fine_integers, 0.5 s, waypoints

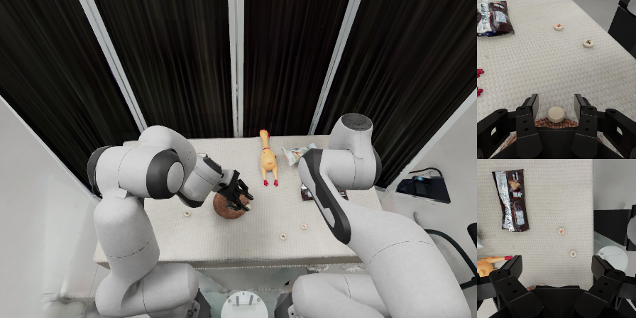R 331 -253 309, 0 -2 -100, -100 1 0, 85. L 391 -6 50, -23 -73 -64, -96 29 1, 45. Camera -120 8 1130, 56 3 -83, 4 -100 -1
33110,-25331,30934,22078,-22204,176,8488,39148,-611,4972,14102,-18916,6469,4526

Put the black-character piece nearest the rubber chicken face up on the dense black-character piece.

33110,-25331,30934,22078,-22204,176,8487,39248,-463,2600,14104,-18934,6466,4544
